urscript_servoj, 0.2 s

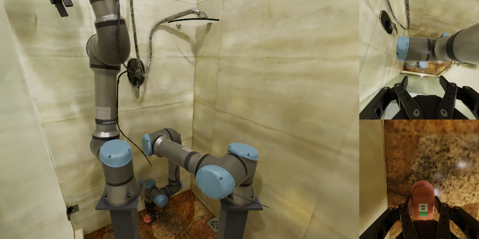R joints 131 5 85 -181 -89 97, 309 202 26, 0 1 -100, -83 -56 -1, 66. L joints 40 -83 -19 -182 97 176, 41 357 1245, 6 -28 -96, -74 -66 15, 87. Camera -564 5 1112, 94 -1 -35, 0 -100 1
servoj([2.2858, 0.0923, 1.4765, -3.1604, -1.5468, 1.6852]) # right
rq_move(62) # right
servoj([0.7003, -1.4401, -0.3395, -3.1741, 1.6905, 3.0752]) # left
rq_move(0) # left

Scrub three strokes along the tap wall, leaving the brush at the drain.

servoj([2.2852, 0.0885, 1.4840, -3.1645, -1.5470, 1.6927]) # right
rq_move(178) # right
